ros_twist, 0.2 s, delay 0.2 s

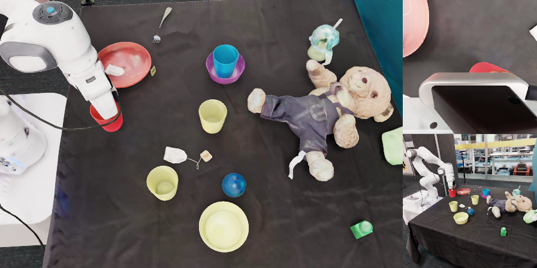R 304 3 114, 6 -10 -99, 50 -86 12, 4. Camera 542 -483 851, 3 45 -89, 100 -6 0

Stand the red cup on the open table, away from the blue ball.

twist: {linear: {x: 0.000, y: -0.002, z: -0.054}, angular: {x: 0.00, y: 0.00, z: 0.00}}
gripper: {position: 0.000}
